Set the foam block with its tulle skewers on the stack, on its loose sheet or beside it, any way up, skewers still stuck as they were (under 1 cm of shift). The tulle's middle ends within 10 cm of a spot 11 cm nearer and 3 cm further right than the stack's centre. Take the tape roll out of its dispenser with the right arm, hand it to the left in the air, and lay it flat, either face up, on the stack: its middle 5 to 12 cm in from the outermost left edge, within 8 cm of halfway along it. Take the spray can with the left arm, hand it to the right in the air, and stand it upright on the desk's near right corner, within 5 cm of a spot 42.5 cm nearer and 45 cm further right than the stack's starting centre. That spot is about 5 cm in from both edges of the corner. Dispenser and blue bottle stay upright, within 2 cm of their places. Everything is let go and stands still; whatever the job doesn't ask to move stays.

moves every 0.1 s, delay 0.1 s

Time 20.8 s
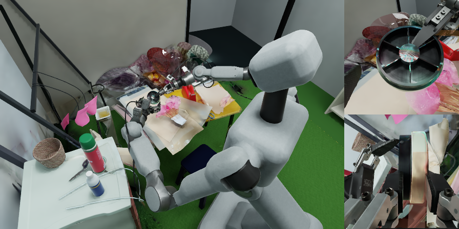C547 R475708490413536468510578561023e630671495 L473709489525517595595513472100e494707334

L502501508
L501501507
L502501507501501499500
L502501507
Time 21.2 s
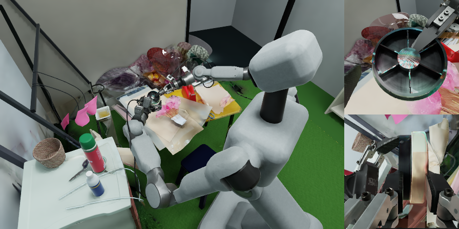C547 R475708490413536468510578561023e630671495 L474710493526516595595513472100e495707338

L501502506
L501500503500500500460
L500500501500500500460
L499500500500499500460
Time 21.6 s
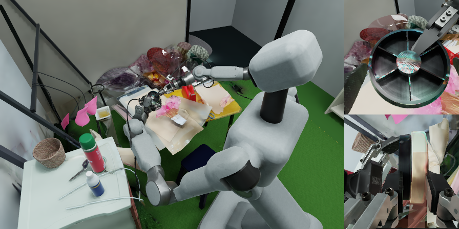C547 R475708490413536468510578561023e630671495 L475710494526516595595512471082e495707340

L500500500500500500460
L500500500500500500460
L500500500500500500460
hold
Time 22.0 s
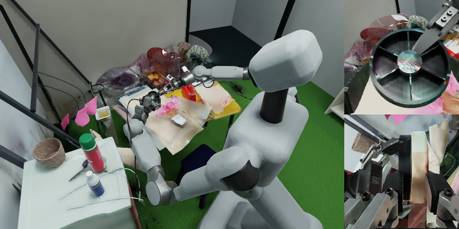C547 R475708490413536468510578561023e630671495 L475710494526516595595512472082e495707340

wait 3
R501500500500500501533
R502500500500500501533
R507498503500500500528 L492504497
R512496506500500500511e510487503 L483508494499499500490
R520492509e517482503 L475515494495494499490
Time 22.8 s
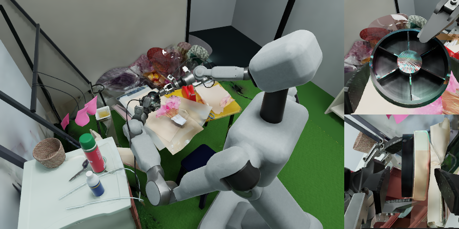C547 R477707490412535467509579561053e631670495 L474711494527517595595512471082e495707340

R525491511 L471519496492490498490
R528489511 L477521499490487498490
R528488509502500500500 L483522501489486497490
R529484505505499501540 L488520502490486497490
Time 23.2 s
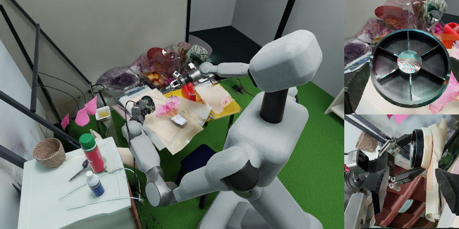C547 R488703494412536468509578562054e641663495 L461722493510531595599505488082e495708339

R530481501508499502540 L488520503490486497490
R519487500505499502534 L495511502494492498490
R513486493509498503516e516483497 L493510503494492498490
R515483487514498503506e520481495 L485518502490487497490e499498510
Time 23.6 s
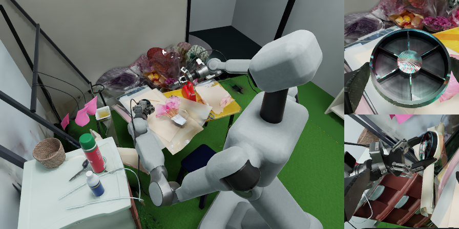C547 R497697494412537470506571570098e650657493 L456730493495543590600501505082e498709341

R516478484516498504500 L487520504489486497490e499497514
R514479481516497505500 L488520505488487498490
R513480481516497505500 L488520506489487497490
R514480483516497504500 L486521505489486496490
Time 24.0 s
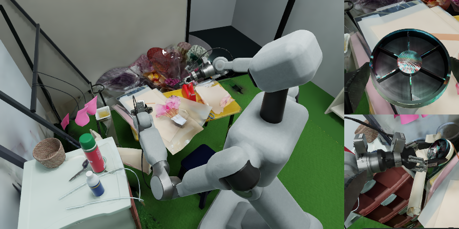C547 R502690489411537476500556583099e658652491 L451738495482556581597499523082e497708347

R514479482516497504500 L482526501487486499490e468463516
R513479483517497505500 L481528501487487500490
R513480481516497505500 L486532504490491499490
R513480482516498504500 L491533506493493499490e501489525
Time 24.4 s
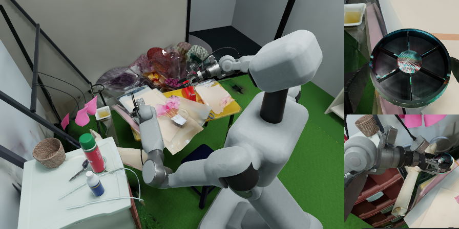C547 R508681482409537482494531595099e666646486 L444750496469569565590500543082e489697355

R513480483516498504500 L492535504495494499490e500490519
R511481484514497504500 L493530503497497501490
R509487488510498503500 L496522502
R507489491508499502500 L498519501
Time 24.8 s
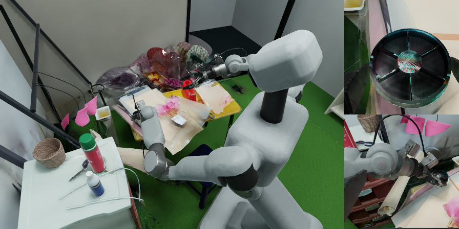C547 R512675477408535486490513599099e672643482 L442761498466572560588501548082e490695362

R506491493507499502500 L499517502e496490508
R505491493506499502500 L500516502e494488507
R505493495505499501500 L495511500
R504494496505499501500 L496508500
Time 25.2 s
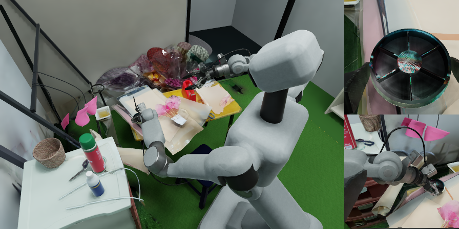C547 R515672474407534488488504599099e675641480 L442768499466572560588501548082e490693365

R504495497504499502500 L500507501
R503496498503500501500 L500505501e497492505
R502499499 L499506501e496491505
L496506500
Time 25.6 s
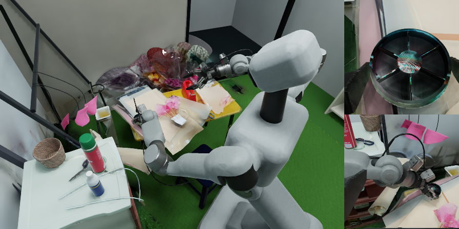C547 R516670472407534489488499599099e676640479 L442770500466572560588501548082e489692366

L497506500
L501503501
hold
hold
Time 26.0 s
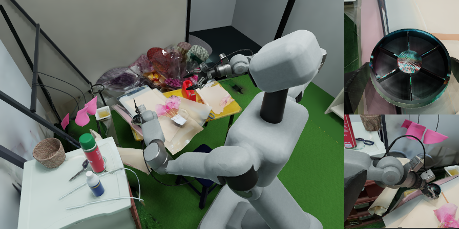C547 R516670472407534489488499599099e676640479 L441772500466572560588502548082e489691367

hold
hold
L500501499499500499518
L501500498499500499518
L502495495500500500516
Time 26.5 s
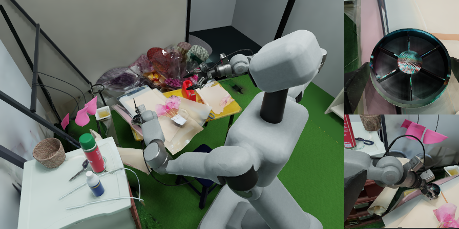C547 R516670472407534489488499599099e676640479 L441772499466573560588501548095e488690366

L504490493500500500505
L509478480501498501500e483496470
L514464471503497502500e479496456
L517458468505497504500
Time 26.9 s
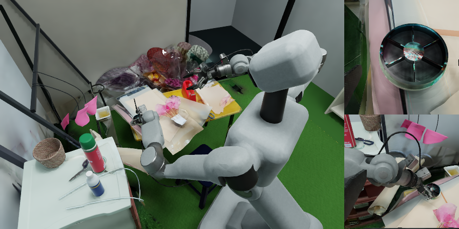C547 R516670472407534489488499599099e676640479 L442764491462572559586503552099e485691356

L518458468508495505500
L518460467508494505500
L517460465508494504500
L516457466509494505500
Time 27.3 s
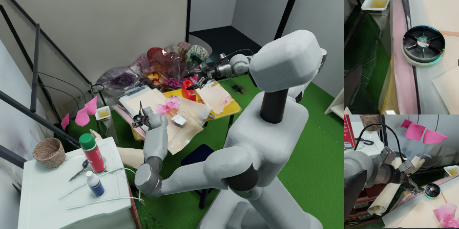C547 R516670472407534489488499599099e676640479 L446750478452563561581505559099e482692340

L515459465508493505500
L516460465508493505500
L514459465508493505500
L513460464507493505500
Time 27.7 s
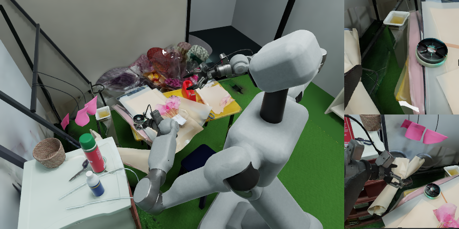C547 R516670472407534489488499599099e676640479 L451732461439551560572504570099e483694325

L513459465508493506500
L514459464508493506500
L514461463507493505500
L509475480505497502500e510508486
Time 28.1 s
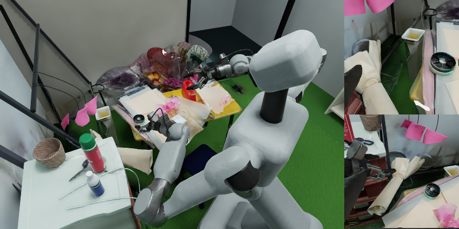C547 R516670472407534489488499599099e676640479 L455717448429540558564503577099e484694317

L504492495e508508494
L499500498
L500498500
L500498500
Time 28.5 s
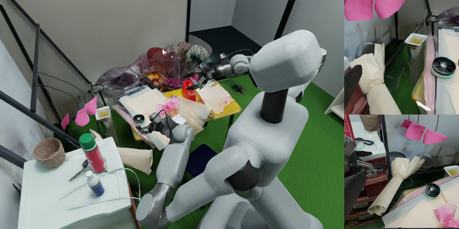C547 R516670472407534489488499599099e676640479 L456713444428538558563501578099e486696313

L500498500
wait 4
L499497500501499501500e502503501
L495490500503497502500e509511502
L490484498506495502500e519522501
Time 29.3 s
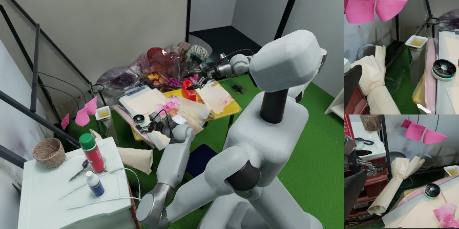C547 R516670472407534489488499599099e676640479 L456711445426535558562501579099e490699313

L482480490509491503500e530531499
L473481477509487503500e540536497
L465488462507483502500e549538496
L458496444505478502500e556537493
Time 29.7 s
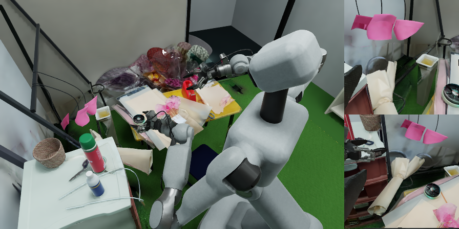C547 R516670472407534489488499599099e676640479 L447701438417524550550495586099e501709313

L457507427502475502500e560532491
L460517415499475501500e562526488
L467523410496476500500e559520487
L477524414494478499500e552513489
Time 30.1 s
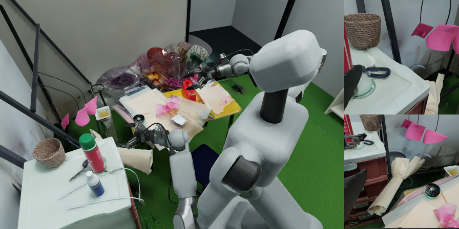C547 R516670472407534489488499599099e676640479 L429703402403519515514496599099e526722310

L486521431494483499500e540508492
L493515457496490499500e524504495
L497509483498496499500e510501497
L499503496
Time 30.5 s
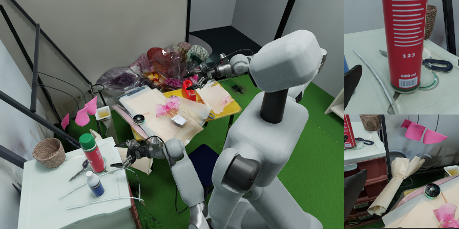C547 R516670472407534489488499599099e676640479 L426708383402520498498501600099e538725308

hold
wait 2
L487504500
L473507500
L466506499
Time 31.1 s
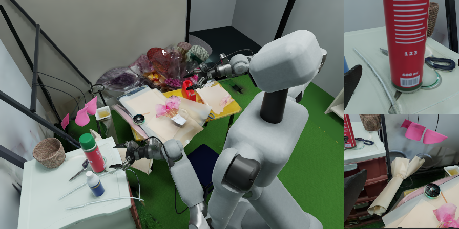C547 R516670472407534489488499599099e676640479 L423710383402521498498502600099e537725308

L465505499
L465505499
L465505498
L473504498
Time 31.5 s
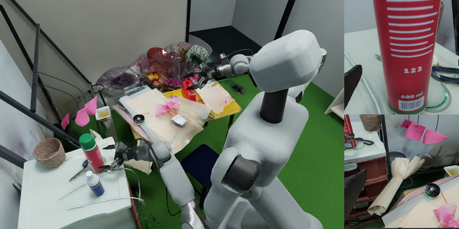C547 R516670472407534489488499599099e676640479 L409713383402521498498502600099e531724310

L481503499
L487502500500500501460
L490500500500500501460e490496498
L495499499500500500460
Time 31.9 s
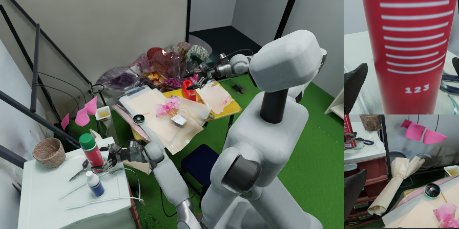C547 R516670472407534489488499599099e676640479 L402714382402520497498502600070e527723311

L498498501500500500460
L499498501500500500460
L499498501500500501460
L500488501500500501460
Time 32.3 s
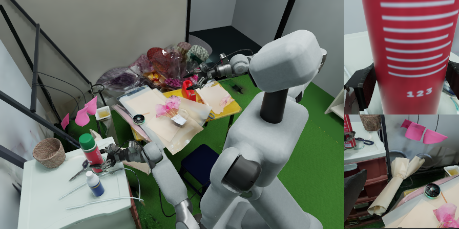C547 R516670472407534489488499599099e676640479 L402714382402520497498502600066e525722310

L500478501
L502463512501505501490
L503452521501510502490
L505450528501514503490e475486488
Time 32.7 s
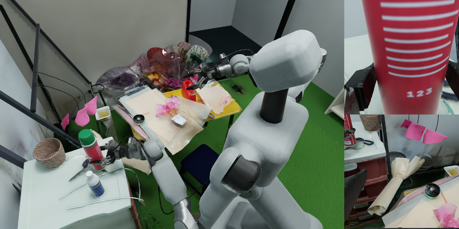C547 R516670472407534489488499599099e676640479 L403708386403522502503503600066e523721310

L507455531502516502490e471483484
L505470520501510502490
L502484506501502503490
L500495501
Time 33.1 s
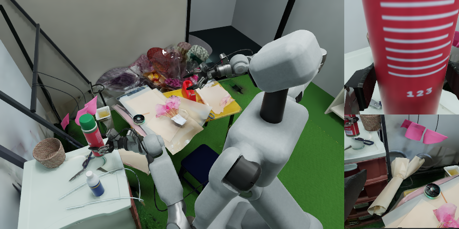C547 R516670472407534489488499599099e676640479 L405695395404521518519502598066e516717306

L500496501
L499496500
L499495500
L500496501
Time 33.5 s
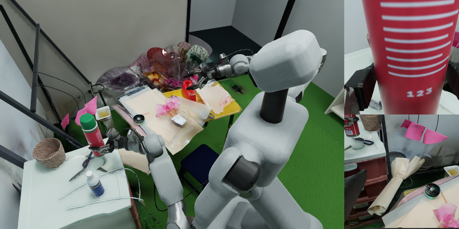C547 R516670472407534489488499599099e676640479 L405695395404520518518502598066e516717306

L500497500
hold
hold
L502499507500502500490e499499501
L508498526500508500490e496499502
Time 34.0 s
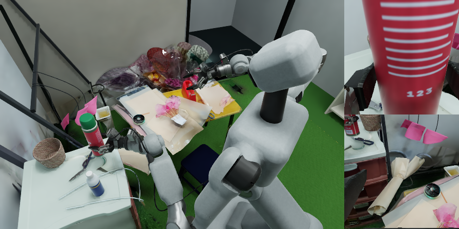C547 R516670472407534489488499599099e676640479 L405694396404520518519502598066e515717307

L519497551501516500490e493498504
L532496571501523501490e491496505
L546495585501528502490e488495506
L560495591501531502490e486494507
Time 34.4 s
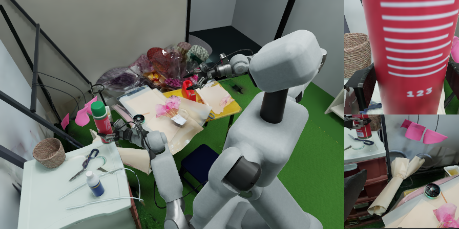C547 R516670472407534489488499599099e676640479 L417693424414518547548501588066e512716309

L575497592501534501490e484493508
L588499586500536501490e484493508
L598502576499537501490e484492508
L601504561499535501490e485492508
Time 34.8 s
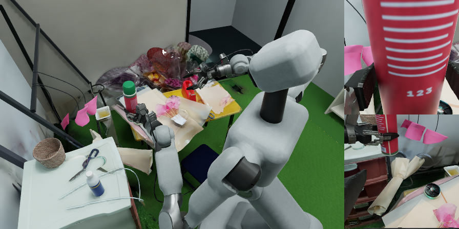C547 R516670472407534489488499599099e676640479 L454693462449517585586501551066e506713312

L598506545499532500490e486492507
L591508531498529500490e488493507
L577507520498524500490e490494506
L557506511498517500490e492495505
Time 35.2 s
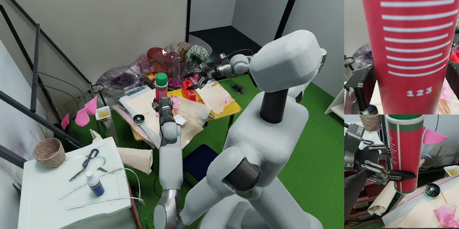C547 R516670472407534489488499599099e676640479 L492696477489519597599502511066e501711314

L534504504499510500490e495497502
L513502501500504500490e498498500
L502500500
hold
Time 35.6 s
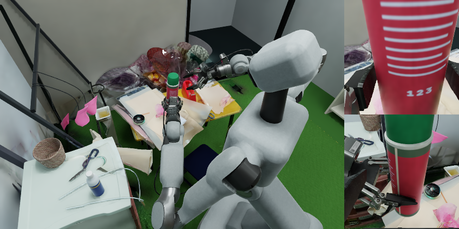C547 R516670472407534489488499599099e676641479 L501697479497520598600502503066e500710315

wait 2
R490503499
R480506497
R476508495
R476509496 Le490491498
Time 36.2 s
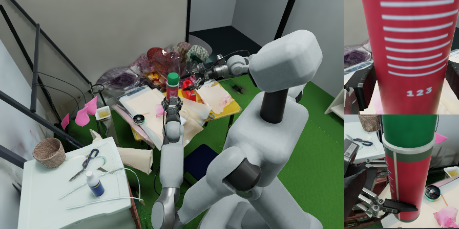C547 R511671472406534489488498599099e671643483 L501696479497520598600502503066e499709315

R476509496 Le488490498
R476509496
R480508497
R484507498
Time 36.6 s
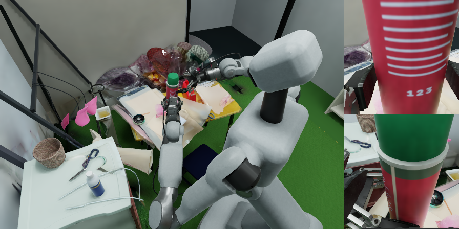C547 R500675470406534489488498599099e662649489 L501696478497520598600503502066e497707314

R489505499500500500460 Le490491498
R493504499500500500460 Le488489498
R496502499499500500460
R498501499499500500460
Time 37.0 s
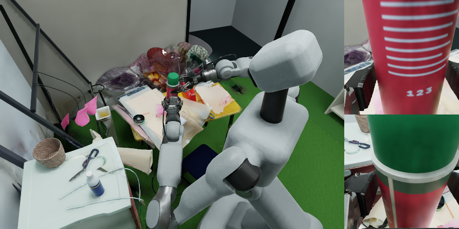C547 R497676469406533489488498599065e658650491 L501697479497520598600502503066e495705314

R499501501500500500460
R499501501500500500460
R499501501500500500460
hold
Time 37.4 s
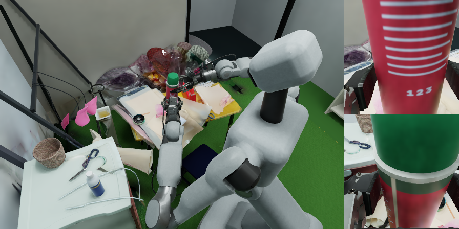C547 R497676469406533489488499599065e658651491 L501697479497520598600502503066e495705314

L501500499500500499535
L501500498500500499535
L501501498499500500530
R499497498 L498503498499500500512e497496498
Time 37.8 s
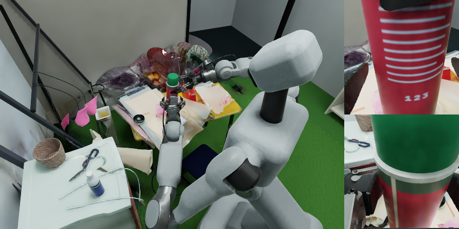C547 R497677470407534489488499599065e658651491 L501695478498519598600502502098e494704313

R502492505500502501490 L498498492
R505486512500504501490 L499494485
R510478525500507500490 L500485473
R513472534500509500490 L500479464
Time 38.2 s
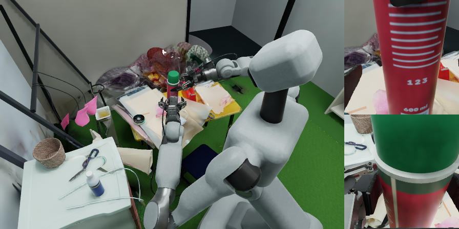C547 R499674473406534493492500600065e659650490 L501692474498519598600502502099e493702310

R508479523501506501490 L500486476e493483477
R502491507 L500497492e494490492
L500505499
L500505499
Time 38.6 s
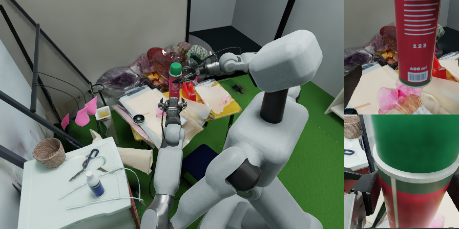C547 R501668481406534499499499600065e663647489 L501687467498519598600502502099e491697303

L499505499
L499505499
L500504499
L500504500
L500503500
hold
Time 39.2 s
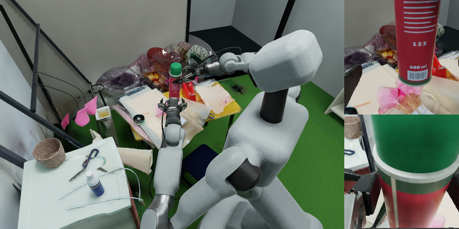C547 R501668480406534499499499600065e663647488 L501687467498519598600502502099e491697303

hold
R501502504e502499499
R505509515501504500490e505497497
R511518533501510500490e511494493
R520527547501514499490e516492490
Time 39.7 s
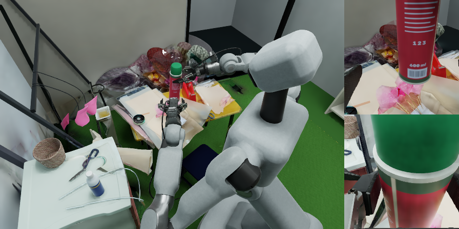C547 R503671486406533505505498600065e665646487 L501688467498520598600502502099e491697303

R529534557502517499490e520490486
R541540568502521499490e523489483
R555544571502523499490e526489479
R569548571501525498490e527490476
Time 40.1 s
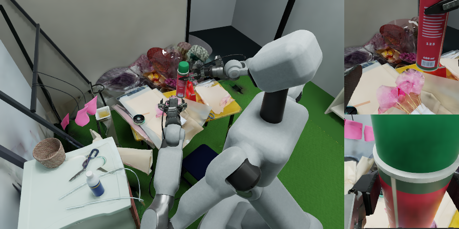C547 R518685512411532533533495594065e674642480 L501688467498520598600502502099e491697303

R582550568501527499490e528492473
R592548561501528500490e527494471
R602550549499528499490e527496469
R606548537499528500490e525498468
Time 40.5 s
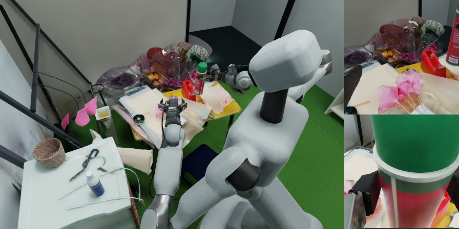C547 R555704538432532566568494573065e685640469 L501688467498520598600502502099e491697303

R606546524499527500490e523500469
R601544510498524500490e520501469
R594539499498522501490e518502471
R582535492497520501490e514503474
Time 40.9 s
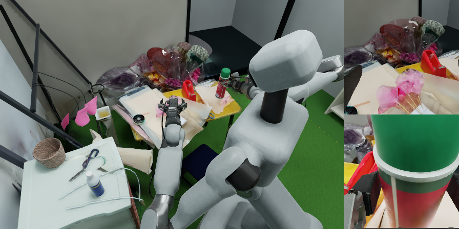C547 R591718545456532584588496547065e693640459 L501688467497520598600502502099e491697303

R566529488497516501490e511503479
R547520488499511500490e508502484
R528513492499506500490e504502491
R511506496e502501496
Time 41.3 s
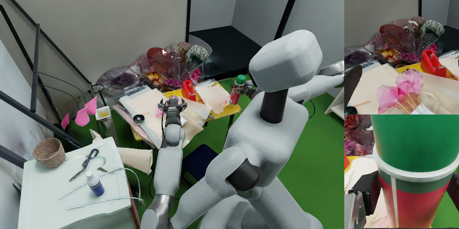C547 R616729540475534590596499528065e697641451 L501688467497520598600502502099e491697303

R503501499
hold
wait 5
R501511500
R501522500
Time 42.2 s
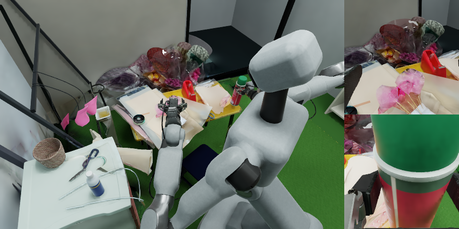C547 R617730540475534591596499527065e697642450 L501688467497520598600502502099e491697303

R500523500e498520503
R499517501e503522492
R501510501
R500507501
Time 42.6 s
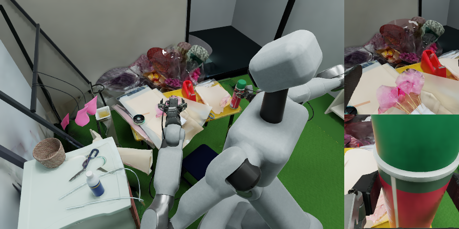C547 R617738540475534591596499527065e697648450 L501688467497520598600502502099e491697303

R499505500500500500537e505516485
R498503501500500500537e507519479
R500501501500501501532
R501502500500500500514
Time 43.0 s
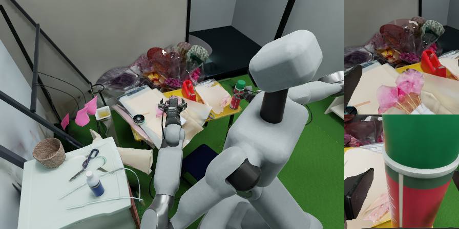C547 R617738541475533591596499527098e698652447 L501688467497520598600502502099e491697303

R501503499
R502503499
R504497491
R506492483
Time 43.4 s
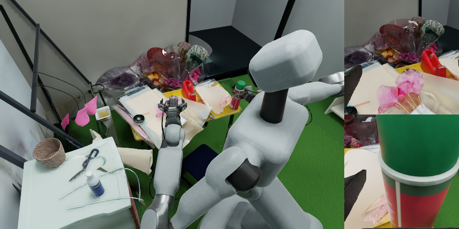C547 R617738540474533591596499527100e699652445 L501688467497520598600502502099e491697303

R508483470e513492460
R509476462e515486449
R511473459
R508473459
